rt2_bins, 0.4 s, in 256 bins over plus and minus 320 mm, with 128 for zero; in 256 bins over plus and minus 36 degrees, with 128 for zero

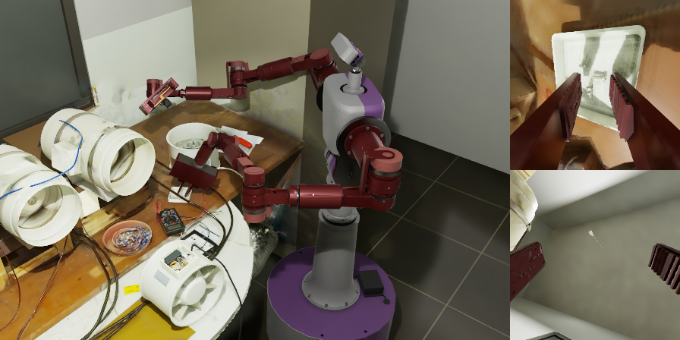R 649 -187 396, -20 82 53, -75 -48 46, 92. L 603 -81 25, 41 -19 -89, -88 15 -44, 23. Camera 503 1560 1235, -9 -82 -56, -99 11 0

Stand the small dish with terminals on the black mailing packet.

0 128 128 128 128 128 128 0 128 128 145 128 128 128 192
